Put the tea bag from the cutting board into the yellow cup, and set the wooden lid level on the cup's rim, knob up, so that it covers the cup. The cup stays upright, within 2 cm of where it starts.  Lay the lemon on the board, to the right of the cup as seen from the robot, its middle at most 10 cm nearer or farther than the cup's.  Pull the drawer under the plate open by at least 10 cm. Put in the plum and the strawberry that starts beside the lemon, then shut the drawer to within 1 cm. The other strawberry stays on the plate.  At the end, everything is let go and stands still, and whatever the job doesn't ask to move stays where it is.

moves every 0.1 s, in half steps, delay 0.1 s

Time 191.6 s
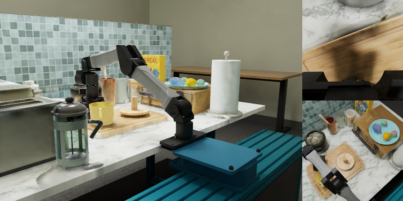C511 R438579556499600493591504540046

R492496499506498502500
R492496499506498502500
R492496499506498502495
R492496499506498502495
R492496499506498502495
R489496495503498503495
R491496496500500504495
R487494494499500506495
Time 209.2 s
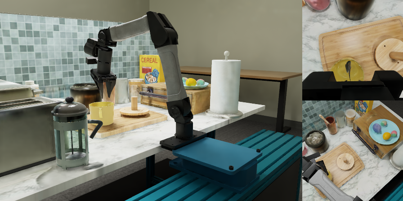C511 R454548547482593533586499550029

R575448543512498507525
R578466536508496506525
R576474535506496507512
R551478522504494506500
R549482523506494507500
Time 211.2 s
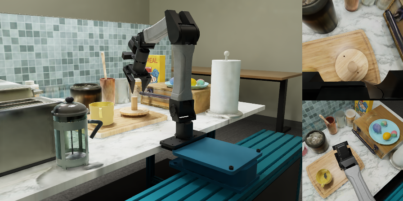C511 R486550572476586546587498549055

R499514502
R499510497
R499506497
R499504497
R499504497
R499504497
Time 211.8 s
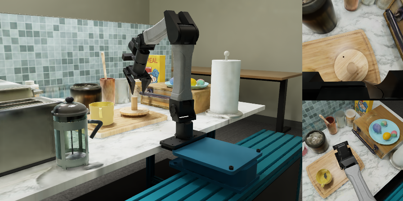C511 R486551573476586545587498549055

R499504497
hold
hold
hold
hold
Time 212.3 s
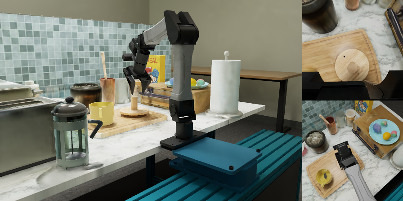C511 R486552572475586544587499550055

R493524512
R487544520
R486552518
R491548511
R490532513
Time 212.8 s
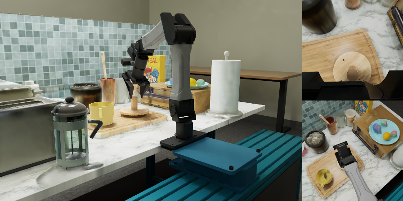C511 R484560576475586544587499550055

R490524513
R492522509
R493520506
R494518504
R493514506
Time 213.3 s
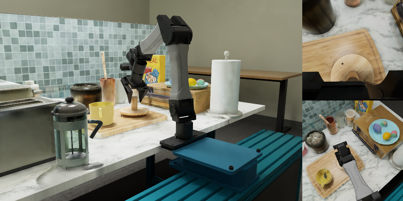C511 R482564579475586544587499550055

R493514506
R496512505
R497508503
R497506501
R497504501
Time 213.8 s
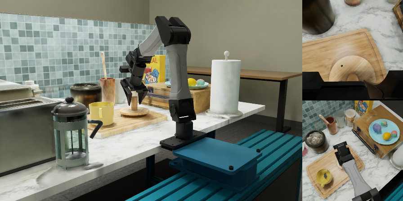C511 R482566580475586544587499550055

R497502501
hold
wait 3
R497500501502500501493
R497498501502500501493
R500500500500500500487
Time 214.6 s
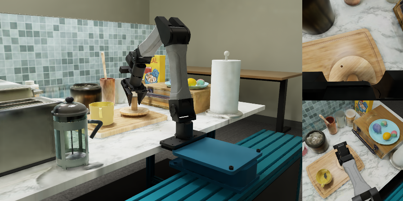C511 R481567580475586545587499550046

R501500498500500500487
R501500498500500500487
R501500498500500500487
R503500499500500500487
R501500498500500500487
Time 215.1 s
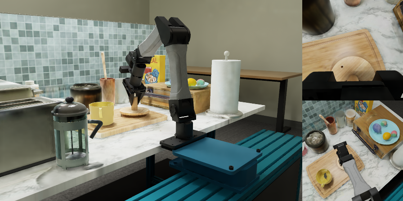C511 R481567580475586544587499550028

R501500498500500500487
R501500498500500500493
R501500498500500500493
R501500498500500500493
hold
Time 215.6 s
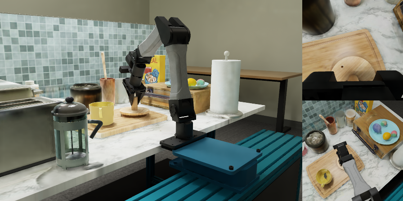C511 R481567580475586544587499550028

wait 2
R498472506
R494444515
R491400511
R481360518508500506490
R473332521518500510490
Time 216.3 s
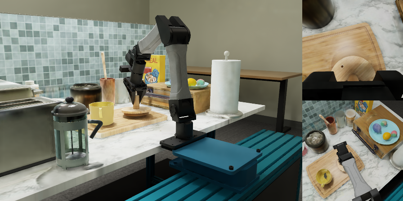C511 R483563576479591537587499550028

R474362526521502511490
R472358514520502513490
R478390510517502512490
R480412515517502512490
R483432519518502510490
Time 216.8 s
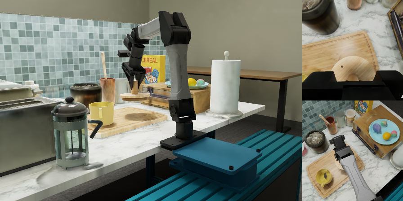C511 R482546576478590537586500551028

R487442516516502509490
R487442516516502509490
R487442516516502509490
R487446514516502509490
R492460509512502507490
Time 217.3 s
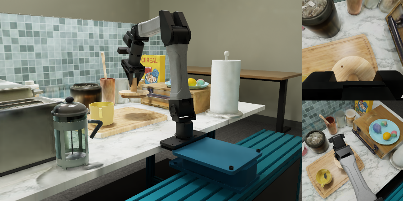C511 R480542577476588540586500550028

R498478506507502503490
R498494504
hold
R499504502
R499504502
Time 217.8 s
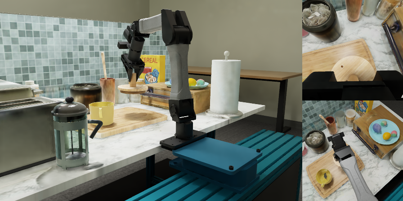C511 R480538578475586545587500549028

R499504502
hold
R499504502
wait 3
R500504500
R479500478498492499490
R458498456498484499490
R458496456498484499490
R458490445497484501490
R463484440497484501490
R458478430499482502490
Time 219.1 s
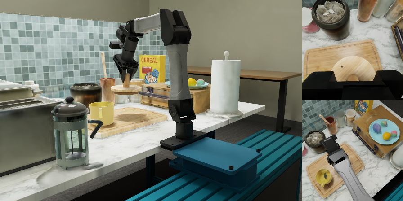C511 R470538571471586541581499559028

R466476442499486502490
R466476442501486503490
R465478439500486500490
R456476431502482501490
R465476444501486503490
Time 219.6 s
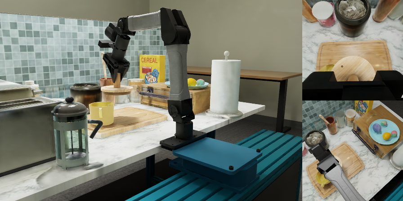C511 R461536559467587536573499569028

R465482450503488503490
R464490447503486503490
R461494444501486503490
R467508451501486503490
R480520465499490502490
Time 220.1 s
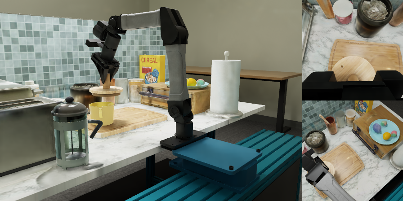C511 R450535546460586532562500578028

R491532475500492500490
R506536476496494494490
R512536481496496494490
R514532488
R516536489498498495490
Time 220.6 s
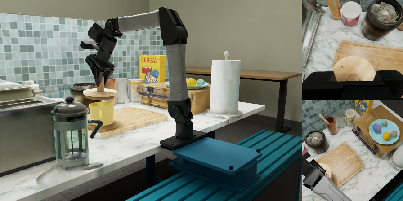C511 R447539545457585532560500580028

R518532488496498494490
R516528489
R516528489
R516524489
R518520488
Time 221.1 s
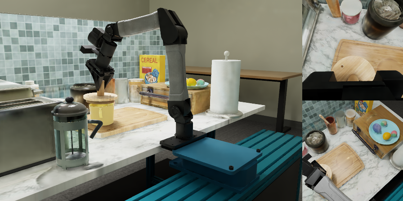C511 R447543544458585531560500580028

R516516489
R516516489
R516514489
R516512489
R516512489
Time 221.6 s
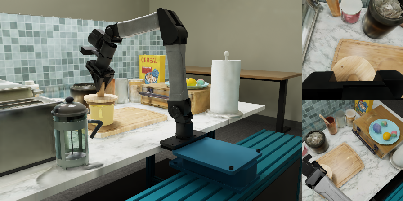C511 R447544544458585531560500580028

R513508490
R507504494
R504500495500498500523
R502502496500498500523
R501502498500498500517
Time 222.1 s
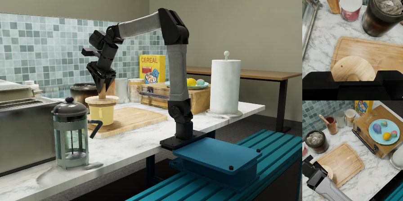C511 R449544543458585531560500580052

R501510498
R501514498
R501512498
R500508500
R500508500
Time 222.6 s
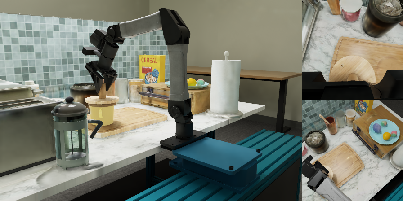C511 R449544543458586531559499581050

R500506500
R500506500
R500506500
R499506502
R500506500
R500506500
R500506500
R498504499
R500502500
R500500500
R500500500
hold
R491466505500504500500
R484434511500508500500
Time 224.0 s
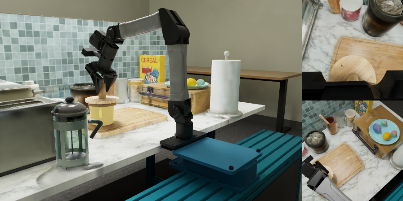C511 R450545543460586530559499581050

R486394513505518504500
R488364517510530511500
R517378527512536512500
R537406540510538511500
R561438550508538506500
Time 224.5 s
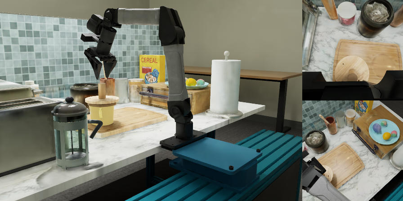C511 R451528543465587534567498574050

R572444561510538507500
R574438565513538510500
R556438546512528512500
R560440543512526512500
R564444547512528512500
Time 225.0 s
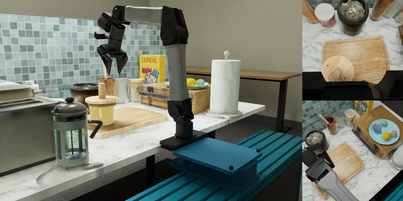C511 R463526553474587541579496561050

R578448556513532510500
R563452540511526509500
R565458537512524507523
R569466541511526505523
R583468549511530505512
